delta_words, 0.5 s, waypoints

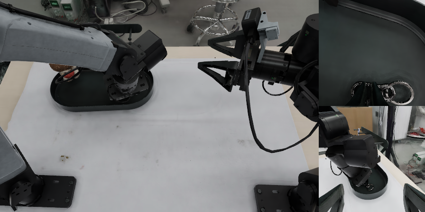R 100 347 326, -92 11 38, 38 2 92, 68. L -103 535 372, -15 91 40, 94 0 35, 8. Camera 554, -1 86 50, 100 1 0

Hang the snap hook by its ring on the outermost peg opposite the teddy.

R down 2 near 4 ccw 1 open 1 L down 1 away 4 tipaway 3 ccw 17 tipleft 2 open 1
